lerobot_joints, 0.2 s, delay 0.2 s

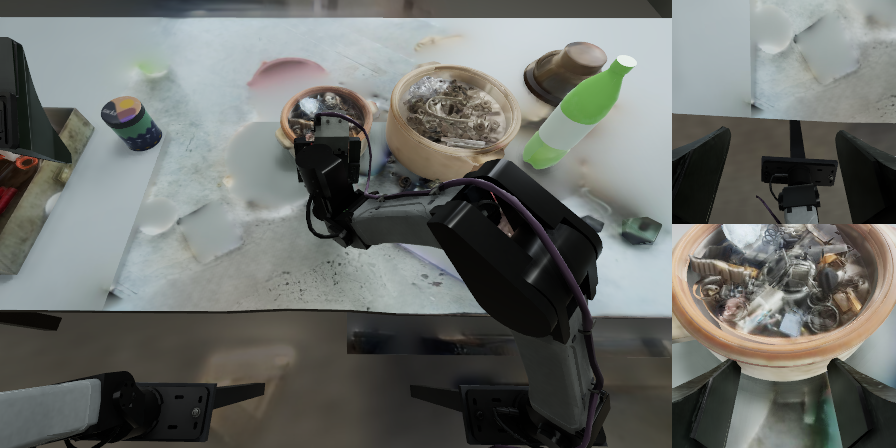R joints 46 131 77 37 42 13, 478 23 59, 97 4 -22, 4 -100 -2, 71. L joints 12 86 110 -86 5 9, 277 361 305, 47 2 -88, 3 -100 -1, 85. Camera 55 0 564, 45 1 -89, 1 -100 0
{"right_j1.pos": 45.5, "right_j2.pos": 131.1, "right_j3.pos": 76.8, "right_j4.pos": 37.4, "right_j5.pos": 41.6, "right_j6.pos": 12.7, "right_grip.pos": 81, "left_j1.pos": 12.4, "left_j2.pos": 85.6, "left_j3.pos": 109.6, "left_j4.pos": -86.0, "left_j5.pos": 4.6, "left_j6.pos": 9.2, "left_grip.pos": 98}

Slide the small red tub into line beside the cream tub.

{"right_j1.pos": 47.1, "right_j2.pos": 127.4, "right_j3.pos": 70.8, "right_j4.pos": 31.5, "right_j5.pos": 43.2, "right_j6.pos": 11.7, "right_grip.pos": 81, "left_j1.pos": 12.4, "left_j2.pos": 85.6, "left_j3.pos": 109.6, "left_j4.pos": -86.0, "left_j5.pos": 4.6, "left_j6.pos": 9.2, "left_grip.pos": 99}
